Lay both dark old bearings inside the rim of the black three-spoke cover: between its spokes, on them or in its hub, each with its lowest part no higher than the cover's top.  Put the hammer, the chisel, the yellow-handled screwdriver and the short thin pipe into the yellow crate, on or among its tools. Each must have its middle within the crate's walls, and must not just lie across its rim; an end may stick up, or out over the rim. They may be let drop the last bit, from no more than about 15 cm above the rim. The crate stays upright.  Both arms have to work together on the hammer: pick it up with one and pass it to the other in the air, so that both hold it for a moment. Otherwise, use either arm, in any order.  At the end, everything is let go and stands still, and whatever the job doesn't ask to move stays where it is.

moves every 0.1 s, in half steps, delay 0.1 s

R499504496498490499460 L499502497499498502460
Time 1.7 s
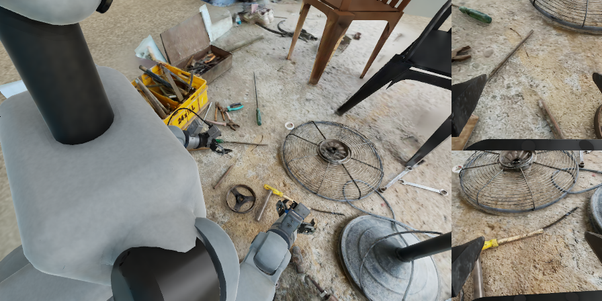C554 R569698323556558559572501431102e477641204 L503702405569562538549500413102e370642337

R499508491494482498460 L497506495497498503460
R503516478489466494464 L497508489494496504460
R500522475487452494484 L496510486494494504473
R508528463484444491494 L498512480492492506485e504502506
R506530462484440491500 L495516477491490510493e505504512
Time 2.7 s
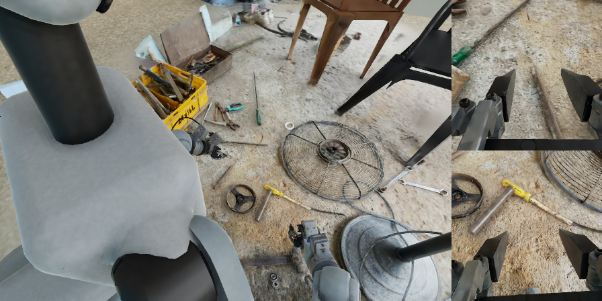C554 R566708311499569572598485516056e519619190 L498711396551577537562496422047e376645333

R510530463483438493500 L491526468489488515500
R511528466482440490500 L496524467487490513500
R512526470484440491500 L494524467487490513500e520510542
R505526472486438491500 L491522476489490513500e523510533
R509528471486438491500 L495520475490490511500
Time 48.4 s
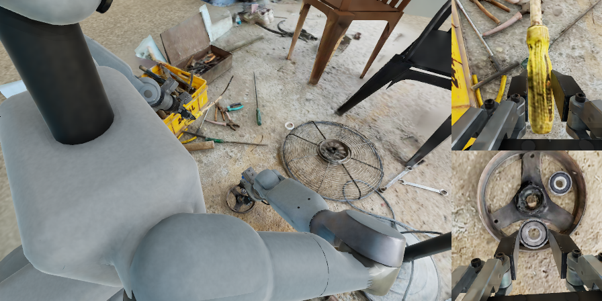C554 R523741346485597520579500561032e563611267 L460688434543583536568496427022e368559407

R508542494 L378488572499494504490e516408484
R509532499 L374488577501494504490e521422488
R503530499 L376488578503494505490
R503518499 L382498571501494504490
R505506497e503486518 L389506569499494504490
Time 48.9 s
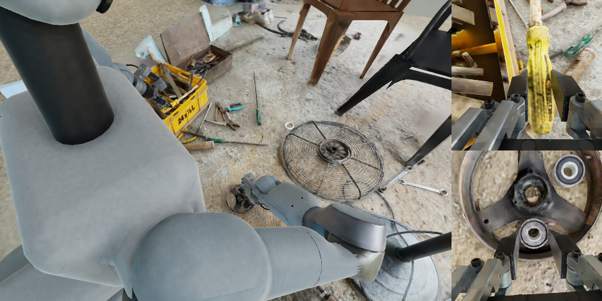C554 R524750346485597519579500561032e561614272 L431685451540584536571496430022e370540403

Re506480521 L414524558499496504490
R506498500 L432538549501496504490
L459556531
L471562524499498504490
L486548517
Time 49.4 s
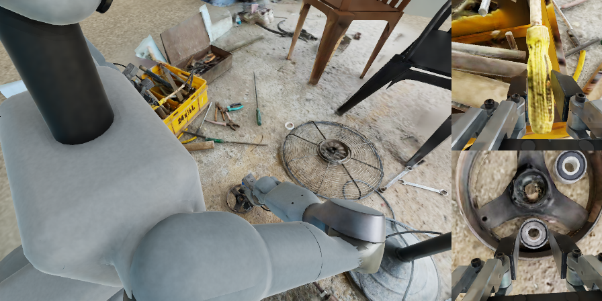C554 R524750345485597519579500561032e561612275 L413695462537586536573497432022e370545405

Re503486518 L495532515
Re503486518 L499514510
L501502504
L502496507
L503496505
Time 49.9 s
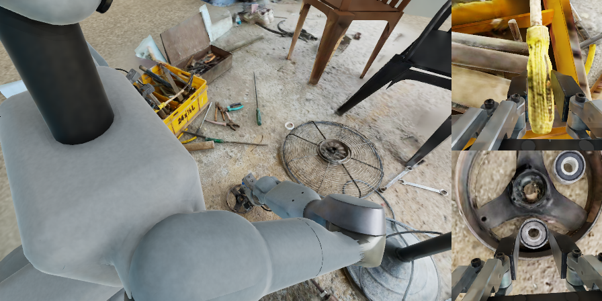C554 R524750346486597519579500561032e561610277 L412701463536586535574497432022e370552407

L503496505
L503498505
L503498505
L503496505
L503496503
L503498503
L503498503
L503498503
L503498503
R500500500500502500514 L503496503500500500535
R500500500500500500514 L503496503500500500535
R500500500500500500512 L501478503500500500530
L500462500500500500512
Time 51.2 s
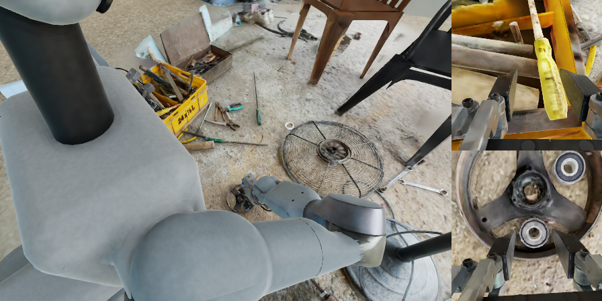C554 R524750346486597519579500561042e562610277 L412700464536586536574498432049e370550406

R500480500e508478507 L497426501500496500500
R500462500e517462506 L498400499501492498500
R501438503 L484388505506474496500
R501424498 L468396502506456494500
R499402489 L470420497506456496500
